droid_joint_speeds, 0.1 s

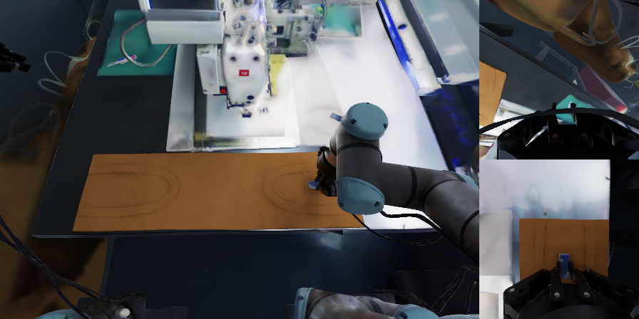R joints 80 -94 141 -137 -90 -100, 360 -236 37, 1 0 -100, -100 0 -1, 21. L joints 115 -56 75 -115 -125 78, 671 599 188, 33 -47 -82, 82 58 0, 36. Camera 69 0 753, 46 -1 -89, -1 -100 1

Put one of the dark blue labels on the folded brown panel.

[0.00, 0.07, 0.02, -0.09, 0.00, 0.00, 0.88, 0.00, 0.00, 0.00, 0.00, 0.00, 0.00, 0.59]
